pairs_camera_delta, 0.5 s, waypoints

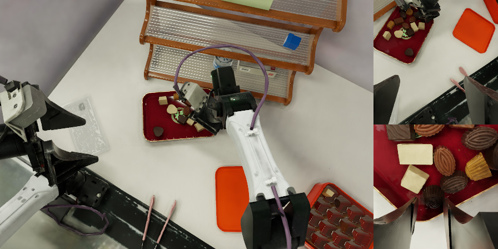R 73 -6 762, -33 7 94, 50 -84 24, 32. L -193 27 451, 84 -19 51, 46 76 -46, 86. Camera 761, 0 -27 -96

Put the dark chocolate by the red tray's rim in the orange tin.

R: position x=-1 y=-4 z=+1 rotation rx=+0.9 ry=-0.2 rz=-0.2 grip=-1 | L: rotation rx=+0.0 ry=+0.0 rz=+0.1
